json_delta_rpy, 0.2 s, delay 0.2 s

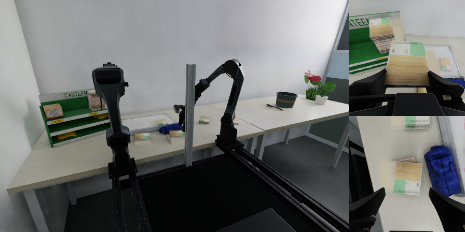R 173 -95 77, 5 30 -95, 98 -21 -1, 99. L 326 284 290, 71 1 -71, 0 -100 -1, 69. Camera -714 328 519, 86 -36 -36, -38 -93 1

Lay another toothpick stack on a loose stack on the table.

{"right": {"grip": 1.00}, "left": {"position": {"x": 1.8, "y": 6.2, "z": 1.5}, "rotation": {"roll": 0.1, "pitch": -0.1, "yaw": 1.8}, "grip": 0.59}}
